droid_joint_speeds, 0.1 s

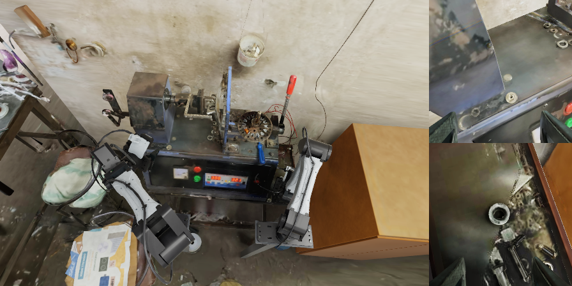R joints -16 164 33 75 0 -1, 287 -309 102, 55 -15 -82, -26 -97 0, 51. L joints 47 53 30 -32 53 58, 241 295 479, 82 -28 -49, -39 -91 -14, 65. Camera -150 33 1266, 48 2 -88, 8 -100 2

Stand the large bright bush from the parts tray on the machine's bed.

[0.00, 0.11, 0.08, 0.05, 0.01, 0.00, 0.49, 0.16, 0.18, 0.03, 0.02, 0.08, 0.16, 0.34]
